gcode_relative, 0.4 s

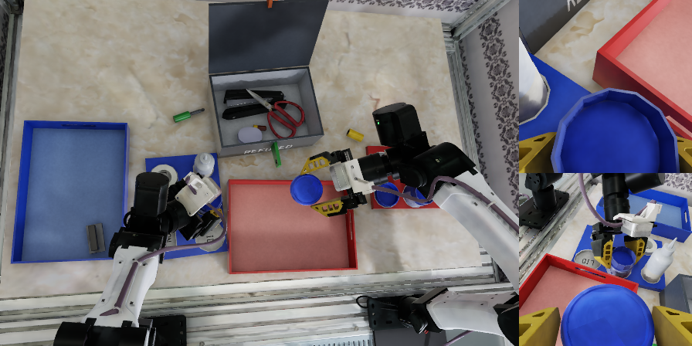R 263 -26 202, -19 87 -45, 95 27 12, 59. L 269 156 35, 36 -69 -63, -80 -58 18, 59. Camera 153 202 860, 20 -19 -96, -5 -98 19

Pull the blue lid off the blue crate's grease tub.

T1 G91 G1 X0.0 Y0.0 Z0.0 A0.0 B0.0 C0.0 S18.8
T2 G91 G1 X-0.4 Y-1.1 Z0.2 A-0.4 B-0.1 C-0.3 S18.6
